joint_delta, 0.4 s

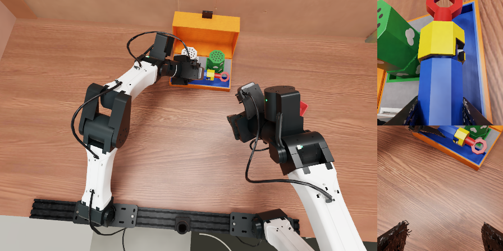R joints 16 67 62 -46 -10 -11, 296 -138 220, 55 33 -77, 51 -86 -1, 64. L joints -16 137 101 -19 40 73, 514 -9 55, 26 -74 -62, -91 3 -42, 32. Camera 56 -8 814, 32 2 -95, 7 -100 1

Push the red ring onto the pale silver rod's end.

R500500500500500500501 L501501495488503498468
